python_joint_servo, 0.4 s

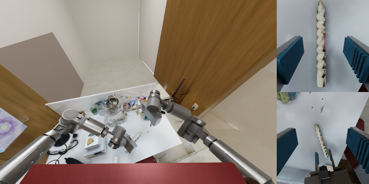R joints 156 -104 26 74 56 -111 -46, 327 -92 278, 0 0 -100, -85 -52 0, 62. L joints 19 94 32 -92 140 -53 101, 246 33 107, 30 -29 -91, -68 -73 1, 51. Torso joints 329. Base. Camera 59 -2 855, 72 -2 -70, -1 -100 1
right.servo_j([2.715, -1.809, 0.455, 1.290, 0.974, -1.940, -0.805])
right.gripper.move(0.062)
left.servo_j([0.326, 1.643, 0.559, -1.601, 2.443, -0.932, 1.765])
left.gripper.move(0.051)
torso.move(0.329)
base.move(0.000, 0.000, 0.000)

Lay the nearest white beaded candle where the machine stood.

finish()
